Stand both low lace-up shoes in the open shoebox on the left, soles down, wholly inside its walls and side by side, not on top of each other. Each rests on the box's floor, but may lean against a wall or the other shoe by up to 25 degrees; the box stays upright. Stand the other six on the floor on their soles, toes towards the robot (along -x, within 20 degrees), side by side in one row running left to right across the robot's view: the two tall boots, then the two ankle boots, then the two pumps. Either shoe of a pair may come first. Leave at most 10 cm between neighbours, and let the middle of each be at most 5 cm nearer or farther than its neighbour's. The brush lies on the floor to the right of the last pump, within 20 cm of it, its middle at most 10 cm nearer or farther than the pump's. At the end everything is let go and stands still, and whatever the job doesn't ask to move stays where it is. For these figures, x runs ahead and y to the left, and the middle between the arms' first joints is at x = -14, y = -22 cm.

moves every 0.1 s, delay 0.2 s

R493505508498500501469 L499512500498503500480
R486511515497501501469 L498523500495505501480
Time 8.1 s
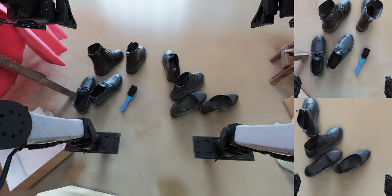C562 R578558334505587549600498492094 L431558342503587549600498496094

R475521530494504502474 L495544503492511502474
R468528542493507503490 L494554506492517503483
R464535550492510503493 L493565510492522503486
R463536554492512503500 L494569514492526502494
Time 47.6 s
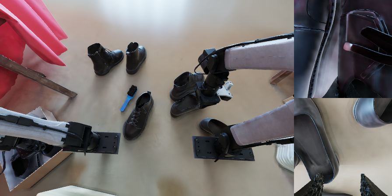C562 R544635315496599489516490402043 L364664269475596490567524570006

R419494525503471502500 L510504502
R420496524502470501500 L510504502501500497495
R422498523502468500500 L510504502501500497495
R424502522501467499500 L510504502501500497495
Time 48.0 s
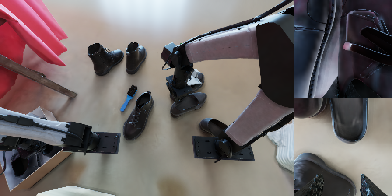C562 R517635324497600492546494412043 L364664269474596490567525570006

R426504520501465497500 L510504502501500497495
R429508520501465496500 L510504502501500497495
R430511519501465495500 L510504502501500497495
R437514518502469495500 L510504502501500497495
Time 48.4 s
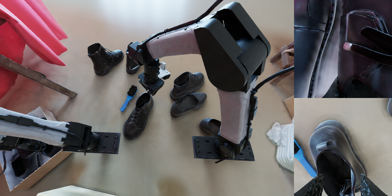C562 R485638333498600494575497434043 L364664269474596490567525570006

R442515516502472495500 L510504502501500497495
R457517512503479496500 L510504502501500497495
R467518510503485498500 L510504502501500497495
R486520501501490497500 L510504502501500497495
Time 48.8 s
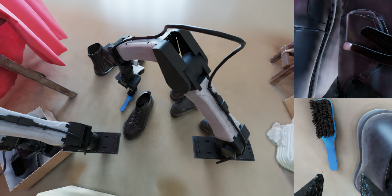C562 R465644340498600498588501452043 L364664269474596490567525570006

R495520498500494497500 L510504502501500497495
R499513496500495497500 L510504502501500496495
R498507497501496498500 L510504502501500496495
R497504498501496499500 L510504502501500496495
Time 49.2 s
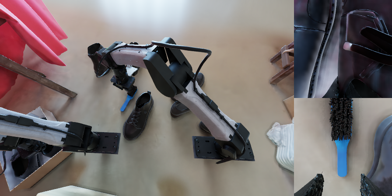C562 R463650340500600497590499456043 L364664269474596490567525570006

R497503498502496499500 L510504502501500497495
R497503498502496499500 L510504502501500496495
R497503498502496499500 L510504502501500496495
R497503498501497499500 L510504502501500497495
R497503498 L510504502501500497495
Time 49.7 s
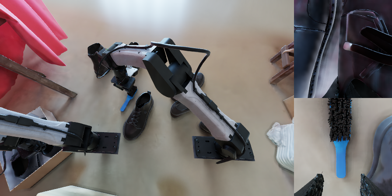C562 R463650340501600498590499457043 L364664269474596490567525570006

R498503499 L510504502501500497495
R498501501 L509504501501500496495
R498499502 L510504501501500496495
R498498502 L510504502501500496495
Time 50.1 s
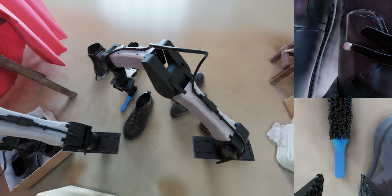C562 R463651339502600498591497459043 L364664269474596490567526570006

R498497502 L510504502501500496495
R498497502 L510504502501500496495
R498497502 L510504501501500496495
R498498502 L510504501501500496495
R499498501 L510504502501500496495
L510504502501500496495
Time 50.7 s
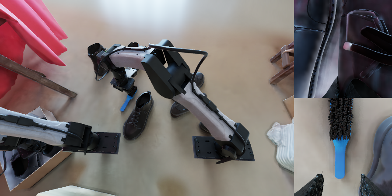C562 R462651340501600498591498459043 L364664269474596490567526570006

L510504502501500496495
L510504501501500496495
R499510497 L509504501501500496523
R497520495 L510504501501500496523
R494537492500501500500 L510504501500500496517
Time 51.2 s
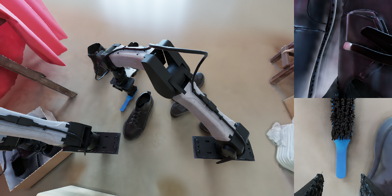C562 R462651340501600499591499459043 L364664269473596491567525570011

R494552489500502500500 L507502499499499497500
R496557489 L507491498498499497500
R498552493 L511481498498499497500
R498539499 L514471498498499497500
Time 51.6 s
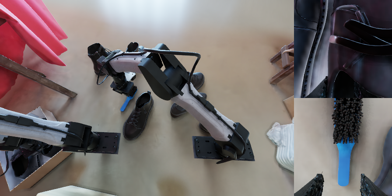C562 R460662337501600499591498459043 L366665270476597493568522570028

R498529501 L517463499498499497500
R500521500 L518462501499497497500
R503518497499502500500 L519463503500496496500
R504514496 L524465512505490495500
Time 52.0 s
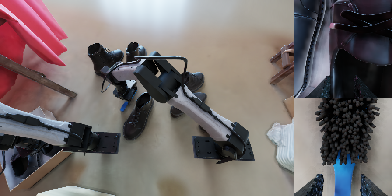C562 R459672337500600500591500459043 L370656270478597493568520571028

R505511496 L528466521510485495500
R504508496 L536463538518477495508
R503506497 L544461550523471494508
R503505497 L548459558526468492510
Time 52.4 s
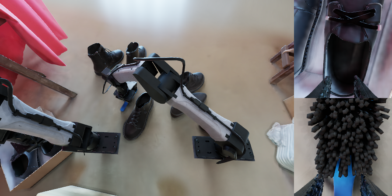C562 R460674337500600499591499459043 L376646276481598499561513579031

R503505497 L548459560527466491506
R503505497499501499460 L545459559525467491508
R504505497499501499460 L543461557523468490506
R503504497499501499478 L540461557518473492507
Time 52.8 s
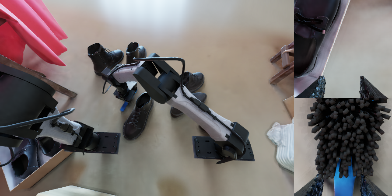C562 R460675337500600500591500458022 L390631299482596522537486592044

R503504497499500499478 L536461557514476493500
R503504497499500499478 L532457559509483496500
R503504497 L525452561506487500500
R502495497498500498490 L524452561500493503500
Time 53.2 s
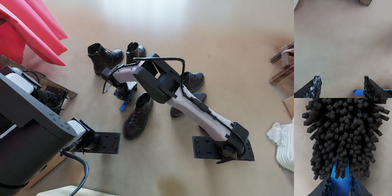C562 R460675337500600500591500458022 L405624317489595531526473593049

R502486497498500498490 L525457559494498503500
R499472498497500497490 L526459557490501503500
R497458499497500496490 L527459556489503503500
R491453503499500499490 L531461556490502501500
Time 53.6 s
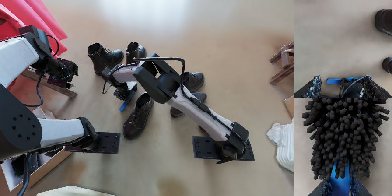C562 R460674337501600499591499458022 L416611339493596528532476592049

R488457505500499501490 L536463555490501500500
R495470500 L543469553492496496500
R497476499 L550474552494492494500
R499483497 L559483546496485490500
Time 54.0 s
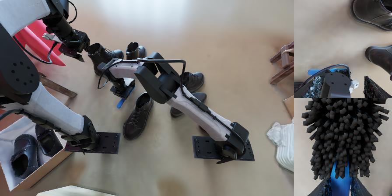C562 R457665339500600499590500457022 L429601364498598521537481591049

R499483498 L566489542497481486500
R497483499 L569496535498478486500
R496484499 L568499533499477487500
R496486500 L557498529501479493500
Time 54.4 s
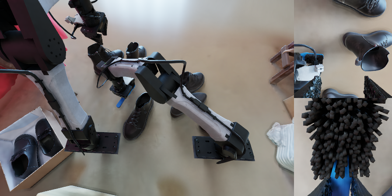C562 R457665339502600498590498457022 L450599381508598519524479595049

R497489499 L547496527503481497500
R497491499 L533493522505487501500
R498493500 L523490518506491504500
R497493501 L508491512505494505500
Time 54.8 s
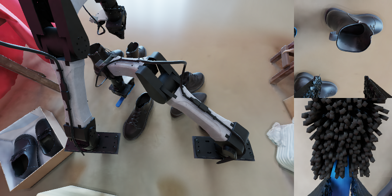C562 R457663338502600498590497457022 L469600391513597522509477597049

R497494502 L499492507504495505500
R497494502 L493495504502496505500
R497495502 L492495504502497505500
R497495502 L493495504503498505500
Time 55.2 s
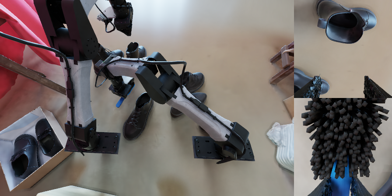C562 R457663338502600498591497458022 L473599393512596524506475597049

R497495502 L493495504503498504500
R497495502 L495495504503498503500
R497495502 L497495503502499502500
R498495502 L498495502
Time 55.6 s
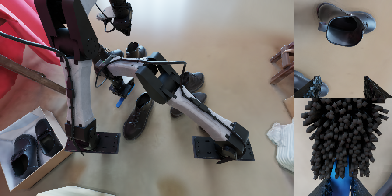C562 R457663338502600497591497458022 L471599393509597525505475597049

R497495502 L500497501
R498496502
R499497501
R499499501 L501501499
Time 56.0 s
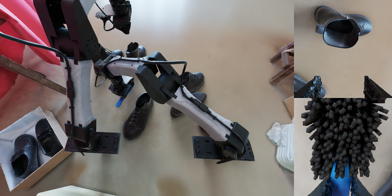C562 R457661338502600498591498458022 L470598394507596527505473596049

hold
R500502500
R500502500
R500502500
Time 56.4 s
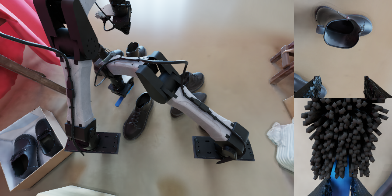C562 R457661338501600498591498458022 L470598394507596526505473596049

R500502500
R500502500
R500502500
R500502500
R500502500
hold
R500502500
hold
R507490500
R514479500
R527458499500498500490
R535438502501496501490
R547429506502494502490
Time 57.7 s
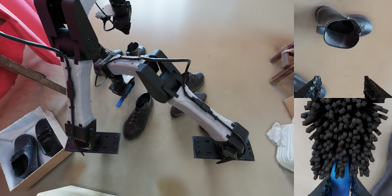C562 R460657336503600497591495459022 L470598394507596526505473596049

R559431509502494502490
R574448508501492500490
R580463506501490499490
R585482504501488499490
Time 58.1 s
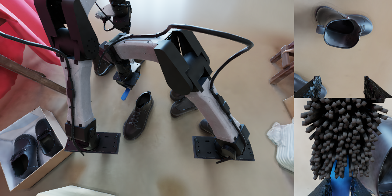C562 R475632338499600500593501464022 L470598394507596526505473596049

R585492504501488500490
R587498504502487500490 L500513498495500502500
R586501504502487500490 L499525496490500503500
R586503503502487500490 L499540496487500504500
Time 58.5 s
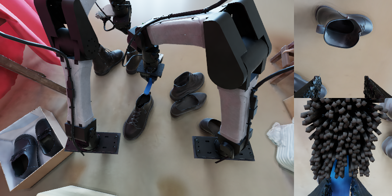C562 R504626338501600499596499472022 L471598394507596526505474596049

R586504502501486500490 L498549494484500505500
R587504501501486500490 L498541494488500504500
R587504499500486500490 L498529496493500502500
R586504498500485500490 L498512495497500501500
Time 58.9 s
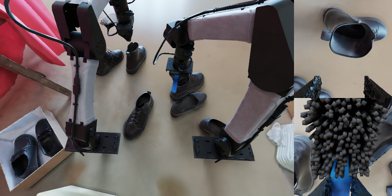C562 R533625339500600499598499478022 L471613395504599513506487599049

R585505497500485500490 L498505496
R585505495500485500490
R585505494500485500490
R585505495500486500490
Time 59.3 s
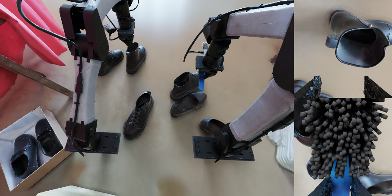C562 R562625340500600499599500485022 L471616393503600509506491599049

R585505498501486499490
R587512505502488498490 L499497501
R587522508502489498490 L500494502
R580545508502492497490 L500492502
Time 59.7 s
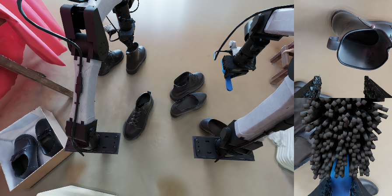C562 R591624340501600502600499491022 L471618393503600508506492600049

R573560510503494496490 L500493501
R553575508502496497490 L499493500
R540583508502497498490 L499493500
R525578505501499499490 L499493500
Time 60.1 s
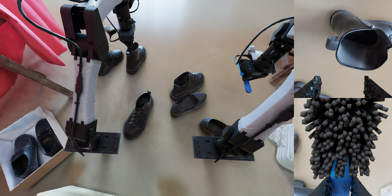C562 R614641341502600502600498494022 L471617393503600509506491599049

R514572500500500500490 L500495501
R506557496 L499498501
R502546493499501501490
R500537491
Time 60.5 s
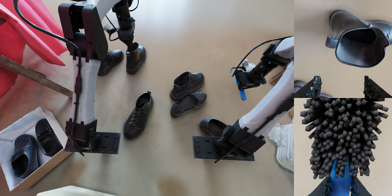C562 R618658343502600502600498495022 L471616393503599510506490599049

R499534490498501502490
R497533488497501503490
R495533486496501503490
R495529486496501503490
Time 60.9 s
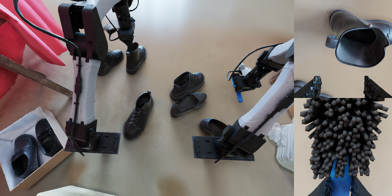C562 R618664343503600502600497496022 L471616393503599510506490599049

R496524486497501503490
R496520487497501503490
R496519487497501503490
R496518487497501503490
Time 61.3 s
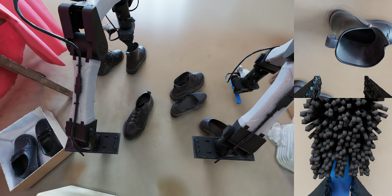C562 R618666343502600502600498496022 L471615393503599510506490599049

R496518487497501503490 L500502499
R496516487497501503490 L500502499
R496511490498501502490 L500502499
R498505496 L499502498
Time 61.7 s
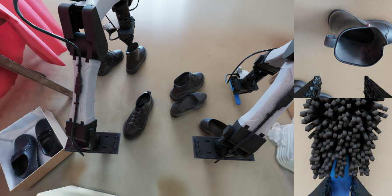C562 R618670340501600500600499495022 L471615394503599511506489599049

L499503498
R500499502 L499503498
L499503498
L500503498
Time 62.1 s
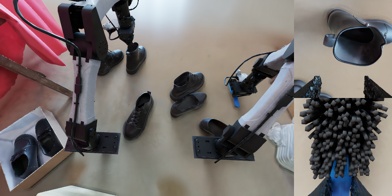C562 R618671339501600499600499495022 L471615394504599511506489599049

L500503498
L499503498
L499503499
L499503499
L500503499
L500503499
L500503499
L499503499
L499503499
L499503499
L500503499
L500502499
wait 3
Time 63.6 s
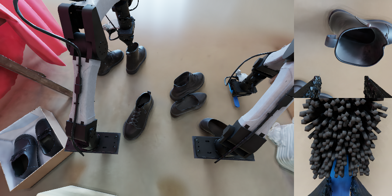C562 R617671339500600499600500495022 L471615393503599510506490599049

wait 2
R500504500 L500510501498500501500
R500508500 L500520500497500501500
R501512501 L501537502495500502500
R501515501 L501551504495499502500
R501515501 L503555509
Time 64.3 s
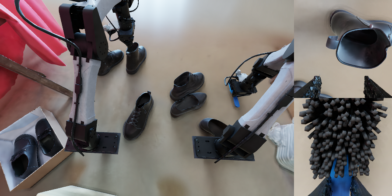C562 R617672339500600499600500495022 L470621392502600505506494600049

R501511501 L503551511501500500500
R502507503501500499523 L504537513504500499500
R503505504501500499523 L504527514505499499500
R502505503501500499520 L503520513504500499500
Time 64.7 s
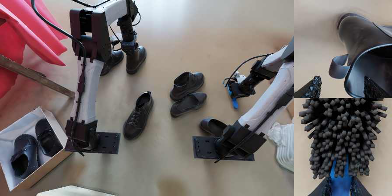C562 R617674339500600499600500495024 L470635391501600500506500600049

R502505502 L501519508
R501495501500500500500 L501516504
R499484498 L501511504
R498469497498500501500 L502505507
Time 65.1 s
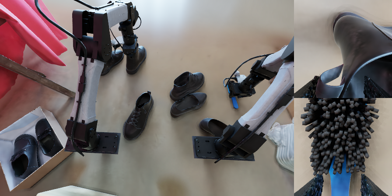C562 R617674339500600499600499495043 L471640391501600501506499600049

R497455495497500502500 L502503508
R497447497498497501500 L502503507502500500460
R498445499499494499500 L501503506502500500460
R484452504498481498500 L501503505501499500470
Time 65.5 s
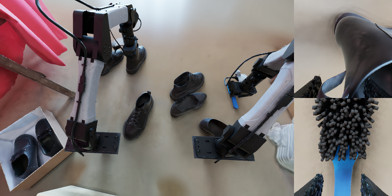C562 R617667338499600498600501495044 L471640392501600502506498600030

R470459506496470497500 L501503501500500500489
R449464509493456496506 L501503501499501500491
R435466509490447495506 L503504499499502500492
R432467508488444495505 L503495496498502500492
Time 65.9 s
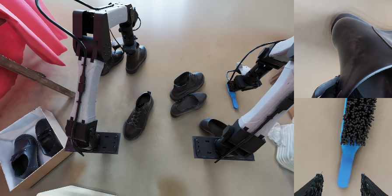C562 R607656343502600498597499525048 L470640394500600504504496600008

R435466506487443495500 L502486494497502500493
R438466504486444495500 L502472492496502500493
R441464505485444495500 L501459490496502500493
R442461510486444496500 L502454492498502499493
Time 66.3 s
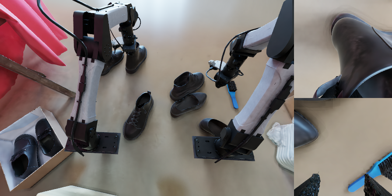C562 R585651346506599492571501570051 L470639395500600503504497600008

R443460511485443497500 L504452497501502498493
R443463506482444498500 L506460504505501497493
R444467501479443497500 L507466509507501497493
R446474498476445497500 L506472509507501497493
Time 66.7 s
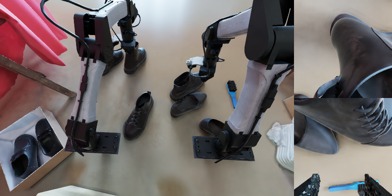C562 R563640355513599492520505598051 L469633391499600496505504600008

R448477496475447496500 L507472509507501497493
R456479498478454496500 L507473510508500497493
R463481498481461496500 L507473510508500496493
R476485498486473496500 L506475510508500497493
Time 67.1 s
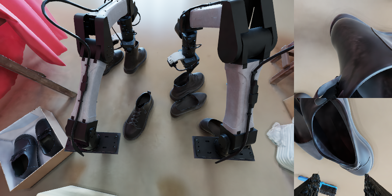C562 R541634362518598489467517593051 L469633391498600496505504600008

R484490499491481495500 L505476509507500497493
R497493493492489494500 L504477509507500497493
R504495489492493494500 L503479508506500498493
R507496487493496494500 L501482505505500498493
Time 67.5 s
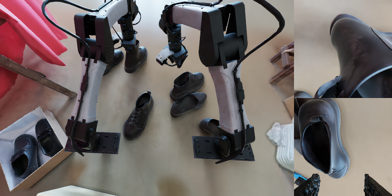C562 R532632367519598490448519583051 L470631392500600498506502600008

R508496488493497494500 L501486504504500499493
R508496489494497494500 L500491502
R507496489494497495500
R506497490495498495500 L499506499
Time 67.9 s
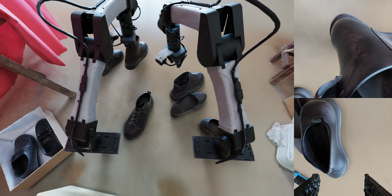C562 R532631366521597488447521582051 L471625393501600503506497600008

R504498492496498497500 L499507499
R502499495498499498500 L499507498
R501499497 L499507498
L499507499
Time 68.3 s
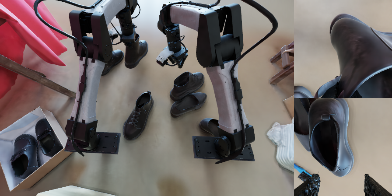C562 R533630364525596485446527580051 L471625394501600503506497600008

L499507499
L499507499
L499507499
R501510497 L496506498498507501493
R502519494500499500500 L493506498498514501493
R504536493502498501500 L487506497498531502493
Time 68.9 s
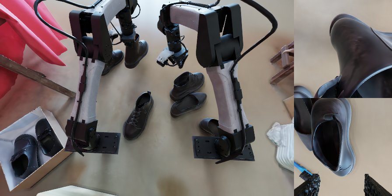C562 R534631363526595484446528579051 L471625394501600503507497600008

R503544501507497503500 L482506497498544502493
R502542508510497504500 L477502498499556502493
R501534517513498505500 L474494502501562500493
R501525521513499504500 L474488505502565499493
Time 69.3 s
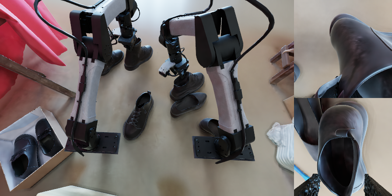C562 R538645355529593476445536575051 L468629391500600497542503591007

R503520518511500504500 L476483505503567498493
R503515513508500503500 L478481503503566497493
R504513508505501502500 L478481500502564497493
R504508508504501501500 L477482498501562497493
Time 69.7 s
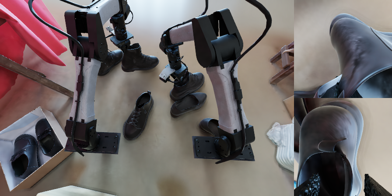C562 R537653356527595482443531576051 L460631391498600496587503549007

R504506508504501501500 L476484497500561497494
R504506507504501501500 L476486495499560497494
R504506507504502501500 L476487493498560497494
R504505507503502501500 L477487491497559496494
